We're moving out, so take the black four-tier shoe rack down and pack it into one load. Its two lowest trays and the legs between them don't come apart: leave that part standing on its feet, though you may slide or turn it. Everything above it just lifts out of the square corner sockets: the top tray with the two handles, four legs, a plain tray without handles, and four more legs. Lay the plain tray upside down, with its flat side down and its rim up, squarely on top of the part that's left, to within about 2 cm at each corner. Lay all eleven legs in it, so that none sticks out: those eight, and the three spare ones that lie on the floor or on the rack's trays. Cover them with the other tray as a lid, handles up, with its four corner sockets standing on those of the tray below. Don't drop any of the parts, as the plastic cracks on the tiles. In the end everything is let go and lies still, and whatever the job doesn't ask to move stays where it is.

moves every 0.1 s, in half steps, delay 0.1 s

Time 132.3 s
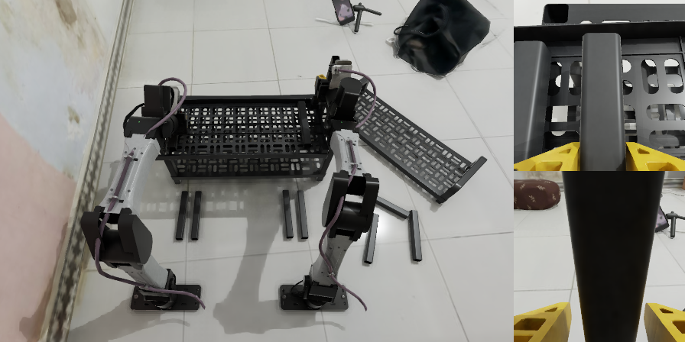C559 R556661437496514599600500504041 L440676404501570572600497502023

R501492497 L503536508490500499500
R501492497 L503536508490500499500
R501492497 L503536508490500499500
R501492497 L503536508490500499500
R501492497 L504530507492500498500
R501492497 L502520503
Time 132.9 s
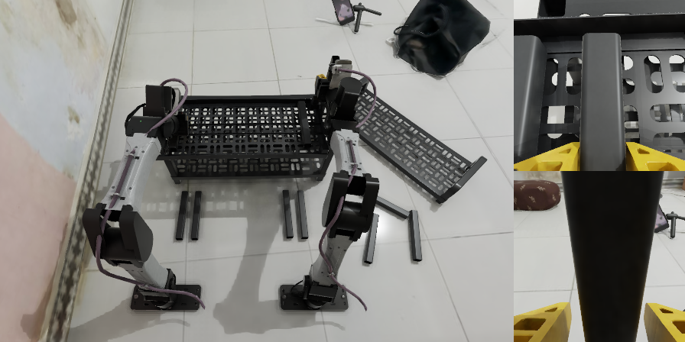C559 R556660437496514599600500504041 L440679405501571570600497502023

R501492497 L503508501
R501492497 L503508501
R501496497 L503508501
L503508501
L503508501
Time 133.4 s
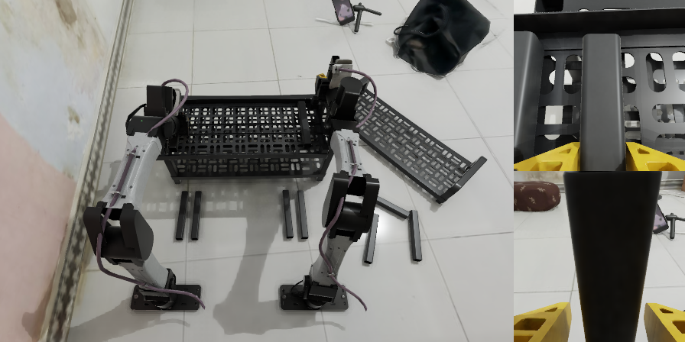C559 R556660436496513599600500504041 L440680405501572570600497502023

L503508501
L503508501
L501508502
L501506502
L500506500
L500506500
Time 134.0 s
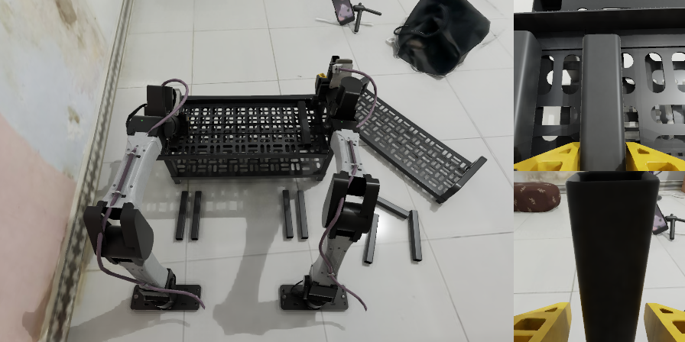C559 R556659436496513599600500504041 L440680405501572569600496502023

L500506500
L500506500
L500506500
L500506500
L500506500
L500506500
L500506500
R500502500500500500495 L500506500498500501514
R500502500500500500495 L500506500498500501508
R500502500500500500494
R500502500500500500494
R500502500500500500494
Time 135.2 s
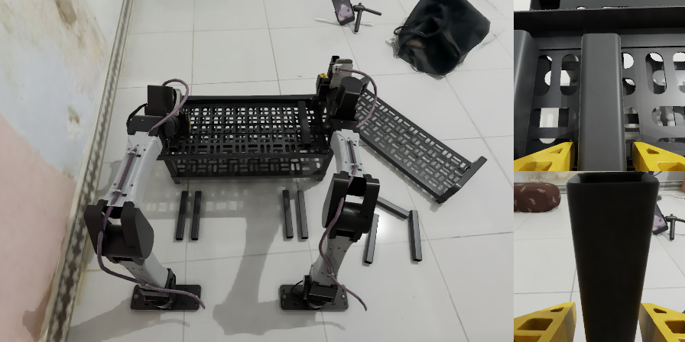C559 R556659436496513599600500504034 L440681405502572569600496502031

R500504500500500500494
R500502500500500500494
R500504500500500500494
R500504500500500500494
R500504500500500500494
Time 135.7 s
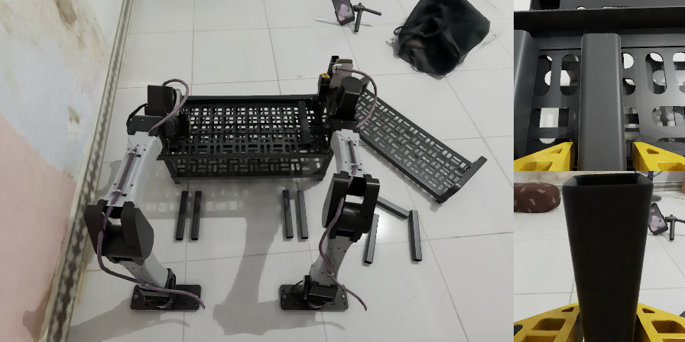C559 R556659436496513599600500504023 L440681405502572569600496502031

R500506500498500501494
R498506501498500501495
R498504501498500501495
R498492497502500499507 L501482497502500499500
R497478495504498500500 L500466496503500501500
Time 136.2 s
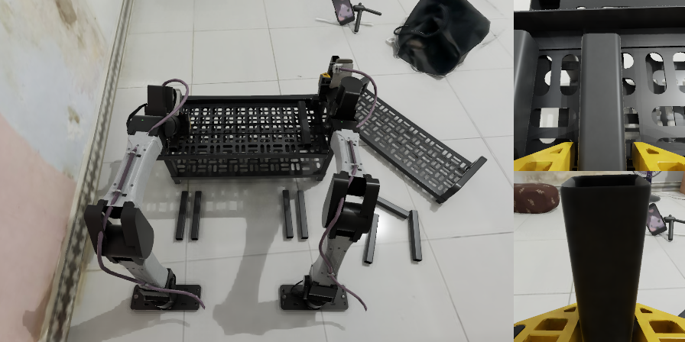C559 R556659436497513599600500503022 L440681405502572569600496502031

R495450489509498499500 L501446490
R494424483515498498500 L502426492507500500500
R492404477519498497500 L504400483516500499500
R493390474522498498500 L503386472519500500500
R490392473519498497500 L503408446517500501513
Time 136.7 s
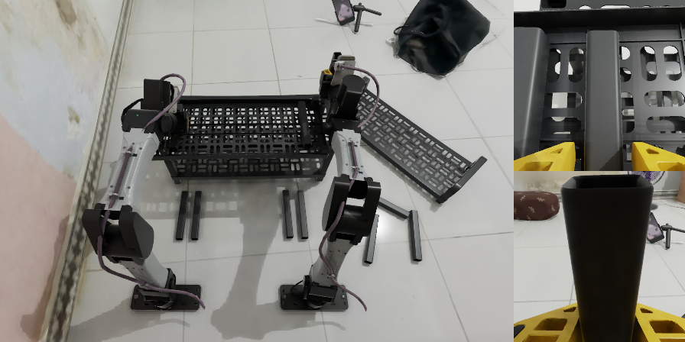C559 R556652434497508600600499503022 L440676401501576565600496502031

R490404473514498496500 L508418426518502503513
R492430479508498497500 L508434426518502503506
R486442478502498496500 L506462420514500503515
R483446473498498494500 L505482419510500505515
R479442471498500494500 L506486416512500504508
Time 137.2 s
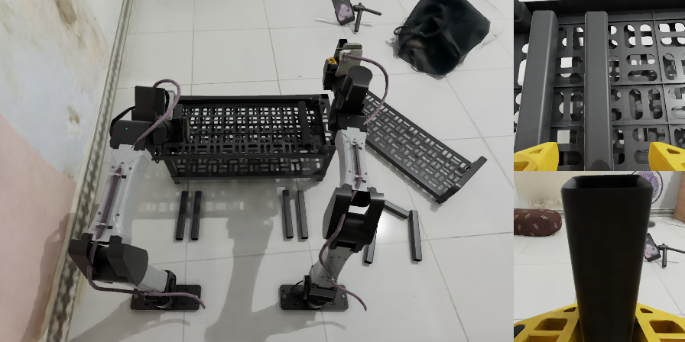C559 R555639429497504600600499503022 L441668388502573568600497500054

R475438464497500492500 L505488419515500502515
R473442461493500493500 L503496420514500500515
R471448459491500494500 L504508421512498500508
R470458460490500495500 L506524432507498500514
R468468461488500496500 L505534440506496498513
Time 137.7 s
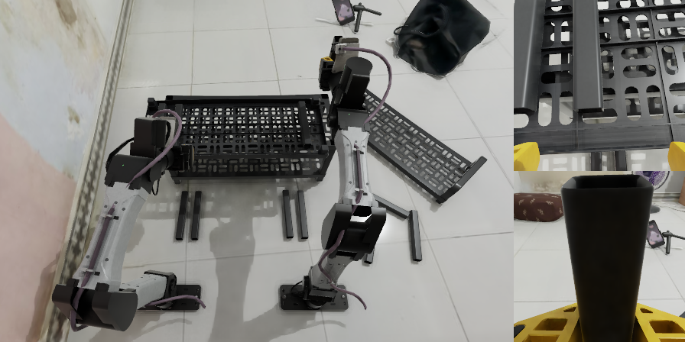C559 R549633421496514599600498504022 L444673370504572569600498497076

R466476462486500497500 L502542444503496498506
R478476476493502497500 L501524464506496498500
R477482475493502497500 L499526472506496498508
R473492469487502499500 L498538475506494498508
R464498461481500500500 L500558467502494499500
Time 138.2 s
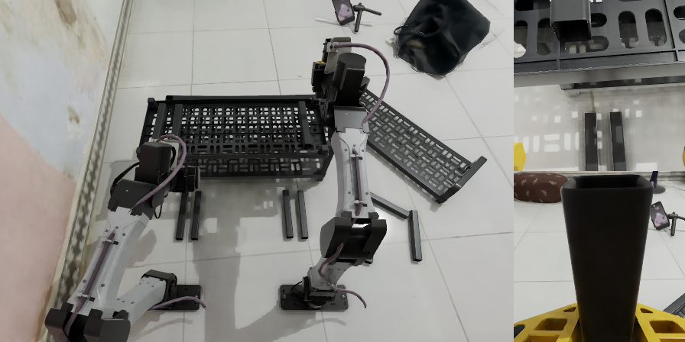C559 R543633414496526597600498505022 L445684360504574567600497497091

R473486472491500501500 L499536477503494498500
R473484469492500503500 L498536482503494498500
R470494464485502502500 L499544487503494498500
R459502457479500504500 L498564482502494499500
R470492472489500505500 L497544488502494499500
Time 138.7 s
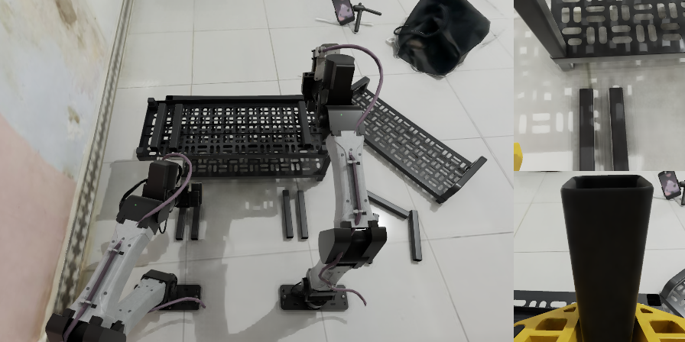C559 R535636406494540591600499507022 L445698355504578563600497498092

R474494474489502505500 L497544488502494499500
R473504469483504504500 L499548491502494499500
R463512464479502504500 L499566487497494499500
R473504479488502503500 L497546492500494500500
R477516486482504502500 L498546494498494501500
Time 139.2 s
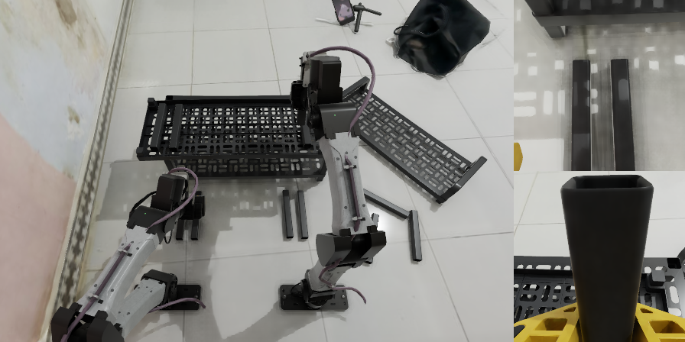C559 R528638397492552585600502508022 L445713350503582558600496500092

R475532487474506500500 L501556494496494500500
R473536496474504500500 L500558493493494500500
R474546504472506497500 L498546494494494502500
R481552503470506493500 L502528499500496500500
R485562502473506491500 L502514503
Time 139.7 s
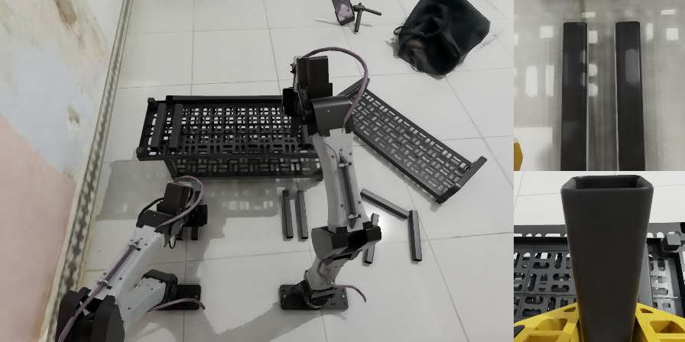C559 R523642391494566575600503506022 L445725348502586551600497501092

R492574505477506491500 L500502504
R498572504486506492500 L500494507506498498500
R500570500492504495500 L500492507506498498500
R503556498 L500486512509498499500
R503550498 L501478516511498498500
